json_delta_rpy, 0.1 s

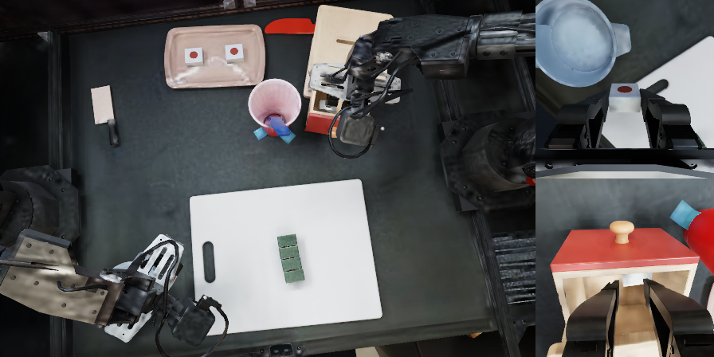R 139 -163 86, 3 11 -99, 25 96 12, 24. L -142 185 102, 1 1 -100, 80 -59 0, 35. Camera -111 -7 714, 19 -1 -98, -12 -99 -1

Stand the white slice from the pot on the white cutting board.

{"right": {"position": {"x": 0.2, "y": 0.3, "z": 2.6}, "rotation": {"roll": 2.0, "pitch": -0.6, "yaw": 0.0}, "grip": 0.75}, "left": {"position": {"x": 2.7, "y": -10.0, "z": -0.5}, "rotation": {"roll": 0.0, "pitch": 0.1, "yaw": -2.8}, "grip": 0.00}}
